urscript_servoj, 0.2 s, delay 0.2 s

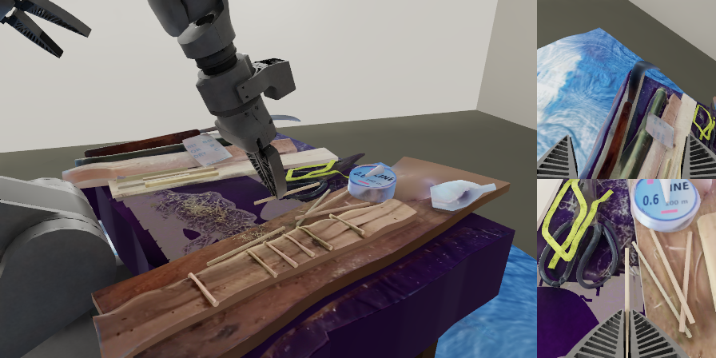R joints 22 -23 -147 -88 147 4 -28, 584 -147 38, 42 3 -91, 6 -100 -1, 4. L joints 114 -15 -28 -167 -57 72 26, 355 280 251, 77 2 -64, 33 -87 37, 119. Camera 228 -706 348, 47 78 -40, 86 -52 0
servoj([0.3913, -0.3976, -2.5649, -1.5359, 2.5626, 0.0715, -0.4872]) # right
rq_move(247) # right
servoj([1.9963, -0.2686, -0.4925, -2.9197, -0.9968, 1.2602, 0.4614]) # left
rq_move(2) # left

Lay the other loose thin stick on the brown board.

servoj([0.4251, -0.4126, -2.5647, -1.5687, 2.5706, 0.0657, -0.5031]) # right
rq_move(253) # right
